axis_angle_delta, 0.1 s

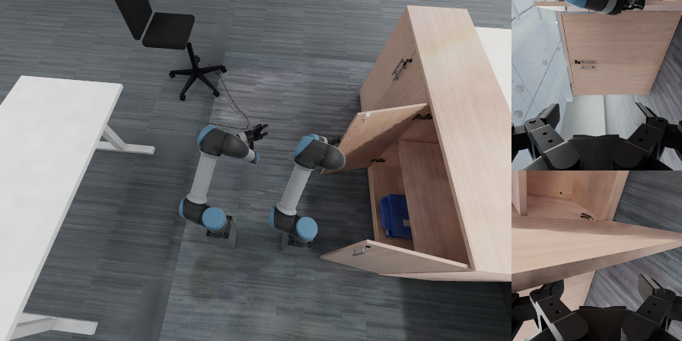R 639 -468 412, 31 -70 -65, -27 59 -76, 85. L 632 15 547, 50 -87 0, 0 0 -100, 85. Camera -269 -6 1855, 41 4 -91, 11 -99 0

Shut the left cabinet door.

right position: -1.6 -0.5 0.4; rotation: -0.09 -0.73 -0.68 0.9; gripper: 8.5
left position: 0.0 0.0 0.0; rotation: 0.24 0.36 0.90 0.1; gripper: 8.5
